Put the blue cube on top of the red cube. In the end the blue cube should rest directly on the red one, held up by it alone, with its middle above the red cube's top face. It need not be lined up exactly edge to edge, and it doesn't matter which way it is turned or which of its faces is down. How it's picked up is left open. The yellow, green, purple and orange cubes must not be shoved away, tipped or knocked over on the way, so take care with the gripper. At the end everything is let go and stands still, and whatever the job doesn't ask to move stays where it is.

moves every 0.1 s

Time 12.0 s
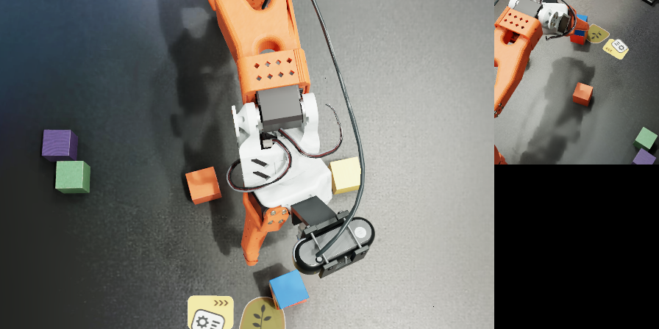C578 R508658267509584447592514537044

R501498508497499500500
R501497507497499500500
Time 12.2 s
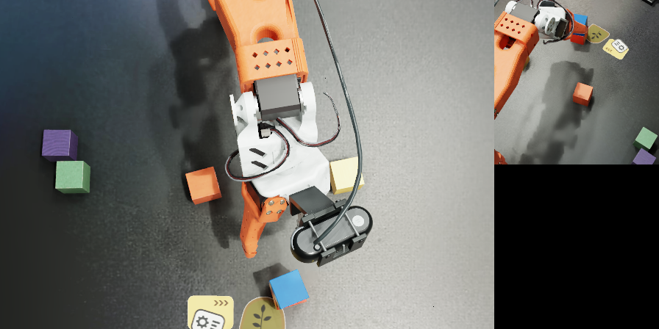C578 R508658268509583445592515537044

R501496507497499500500
R501497506
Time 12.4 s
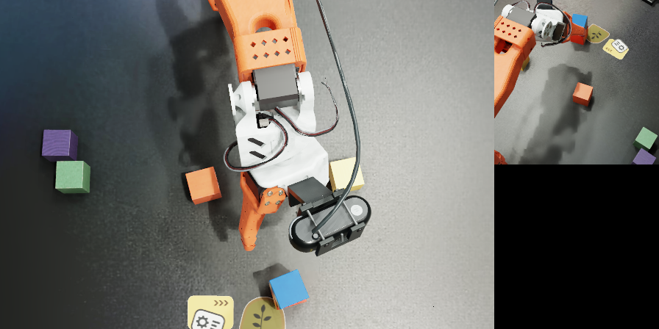C578 R507657270509582444592515537044

R501497505497499500500
R501499502
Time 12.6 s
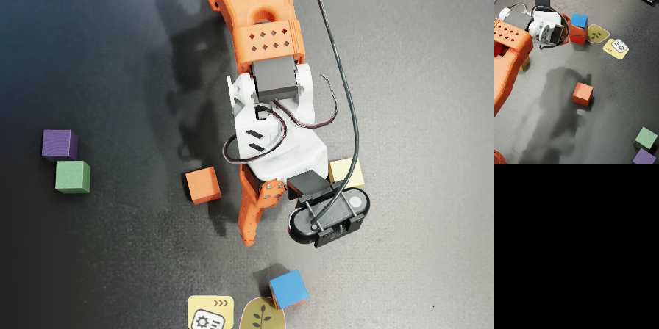C578 R507657271509581443592515537044

R501500501500499500500
hold
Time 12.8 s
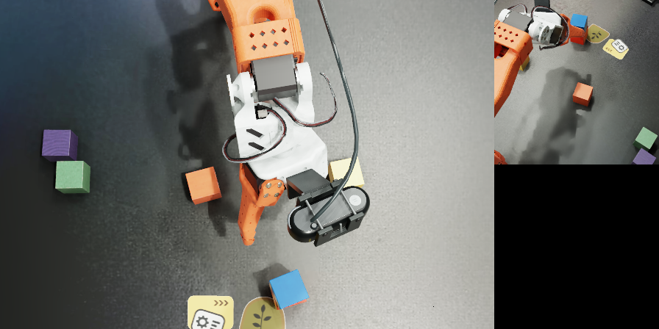C578 R507657271510581442592515537044

hold
hold
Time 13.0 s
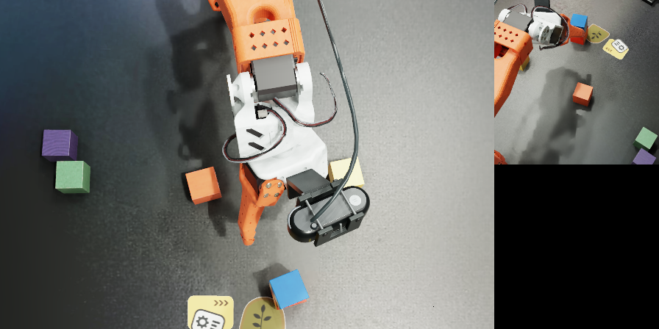C578 R507657271510581442592515537044

hold
hold
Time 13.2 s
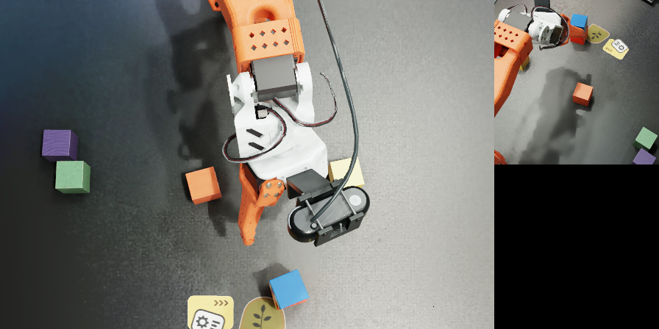C578 R507657271510581442592515537044

hold
hold
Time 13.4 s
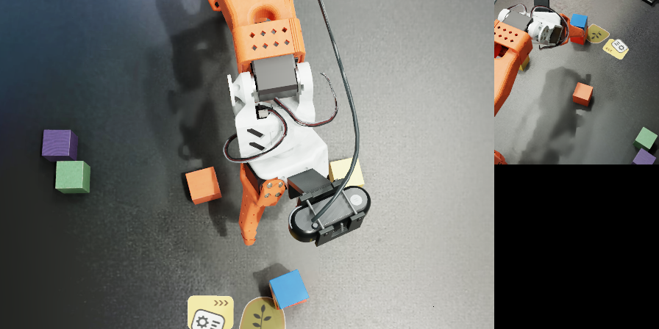C578 R508657271510581442592515537044

hold
hold
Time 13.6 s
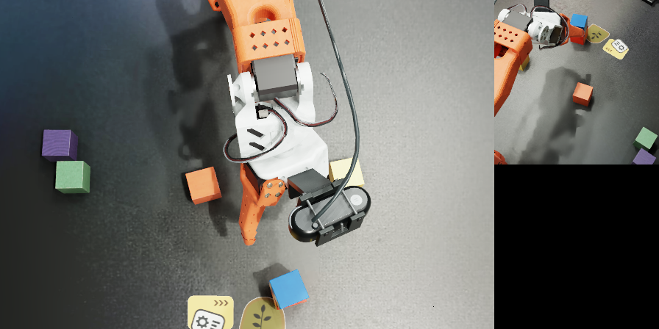C578 R508657271510581442592515537044

hold
hold
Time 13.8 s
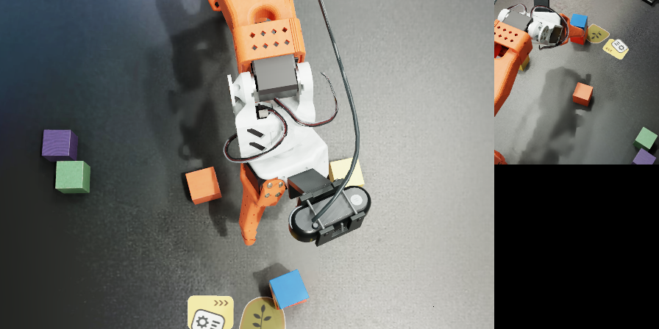C578 R508657271510581442592515537044

done
